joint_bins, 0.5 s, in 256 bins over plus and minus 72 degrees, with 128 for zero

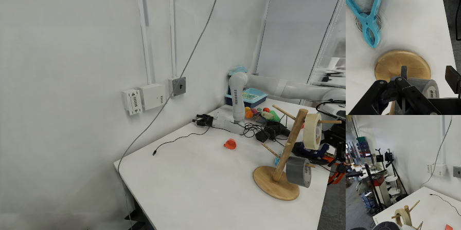R joints -118 54 74 -143 -64 139 -65, 405 -214 140, 18 20 -96, -94 34 -11, 58. Camera 441 470 560, 70 -55 -45, -64 -77 -5

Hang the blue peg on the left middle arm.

148 134 121 149 134 120 120 170
